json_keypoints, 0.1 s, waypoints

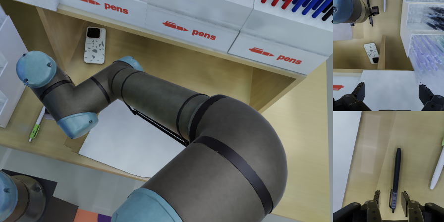R 329 242 50, 24 1 -97, -12 99 -2, 37. L 382 348 423, 48 -1 -88, 4 100 0, 87. Camera 0 0 866, 40 -7 -91, 17 -97 15
{"right": {"points": [299.8, 240.5, 166.7, 331.9, 213.7, 50.7, 325.1, 270.5, 49.7]}, "left": {"points": [324.0, 349.4, 528.3, 383.7, 401.5, 423.4, 379.9, 294.0, 423.0]}}

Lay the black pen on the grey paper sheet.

{"right": {"points": [305.2, 248.2, 164.1, 336.4, 222.2, 47.7, 332.5, 278.5, 47.7]}}
